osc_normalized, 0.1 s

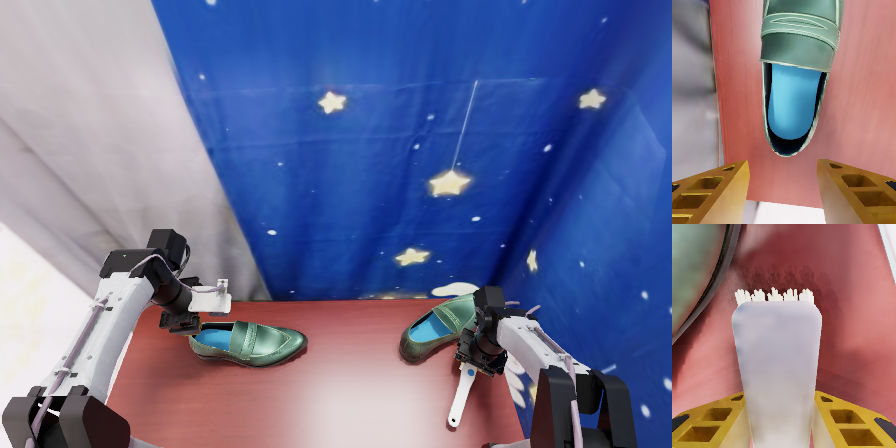R 237 -337 33, 3 -1 -100, -50 -87 -1, 31. L 297 296 189, 10 -9 -99, -99 -8 -9, 40. Camera -42 -27 900, 64 1 -77, -1 -100 -3

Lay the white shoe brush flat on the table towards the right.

[0.003, 0.000, 0.004, 0.000, -0.003, -0.005, 1.00, 0.000, 0.000, 0.000, 0.000, 0.000, 0.000, 0.15]
